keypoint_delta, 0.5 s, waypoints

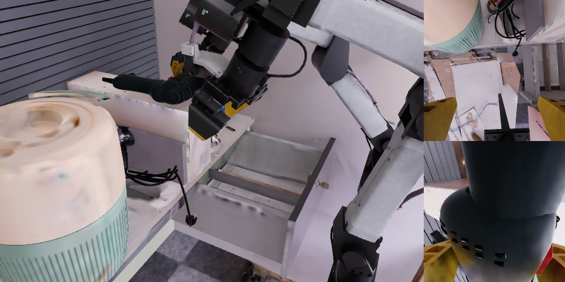R -59 334 854, -49 84 24, 70 55 -46, 75. L 8 277 537, -40 89 23, 51 0 86, 94. Camera 591, 0 51 86, 100 0 0

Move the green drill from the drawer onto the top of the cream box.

R503513502531526480474479516 L500500500
